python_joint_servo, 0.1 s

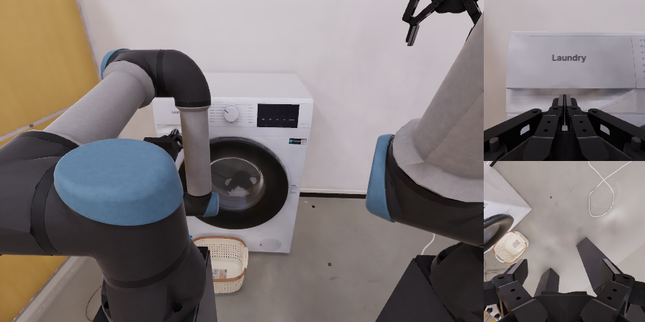R joints -205 -116 115 -90 -90 18, 337 -257 1063, 2 -1 -100, -67 -74 -1, 85. L joints -178 -9 108 -289 -92 0, 579 395 738, 99 0 17, 0 -100 0, 1. Camera -211 109 1114, 85 4 -52, 5 -100 0
right.servo_j([-3.569, -2.027, 2.007, -1.575, -1.575, 0.314])
right.gripper.move(0.085)
left.servo_j([-3.113, -0.154, 1.887, -5.045, -1.602, -0.006])
left.gripper.move(0.001)

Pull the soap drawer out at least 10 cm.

left.servo_j([-3.102, -0.148, 1.873, -5.043, -1.612, -0.009])
left.gripper.move(0.000)
